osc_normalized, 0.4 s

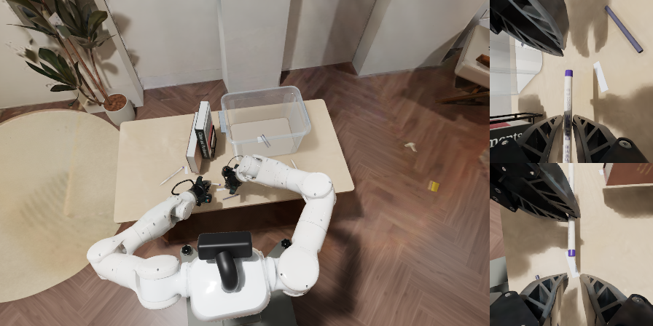R 467 20 69, 11 49 -86, 97 -22 0, 20. L 478 104 64, 66 -43 -62, -62 15 -77, 9. Camera -114 -45 1360, 47 -2 -88, -6 -100 0

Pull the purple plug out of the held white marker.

[0.033, 0.112, -0.003, 0.030, -0.013, 0.013, 0.51, 0.000, 0.000, 0.000, 0.000, 0.000, 0.000, 1.00]
